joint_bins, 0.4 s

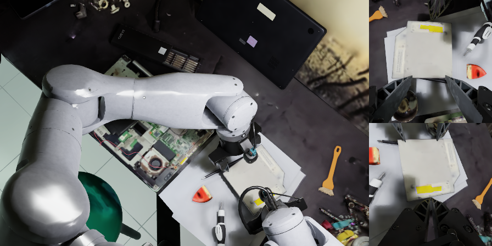R joints -19 -48 -25 -113 75 44 -27, 338 -49 44, 31 21 -93, 90 -39 21, 0. L joints 44 -50 -20 -89 5 28 -66, 373 87 41, -5 -30 -95, -98 19 -1, 68. Camera 92 7 1102, 24 22 -95, 68 -74 0

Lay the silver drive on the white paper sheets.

133 130 118 125 138 121 121 0 129 123 131 129 130 126 129 209
